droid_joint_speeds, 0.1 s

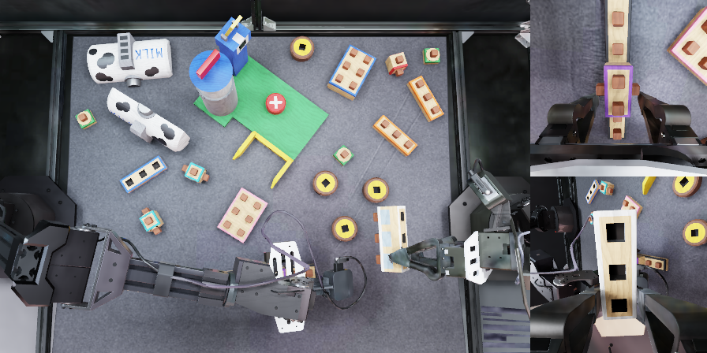R joints 29 -54 53 -34 46 132, -41 -208 241, 0 78 -63, 1 -63 -78, 31. L joints -12 44 -30 1 82 -17, -96 -32 27, 3 9 -100, 99 10 4, 53. Camera 2 -9 844, 12 0 -99, 0 -100 0

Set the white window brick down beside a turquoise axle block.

[0.00, 0.00, 0.00, 0.00, 0.00, 0.00, 1.00, 0.00, -0.17, -0.30, 0.00, 0.48, 0.01, 0.00]
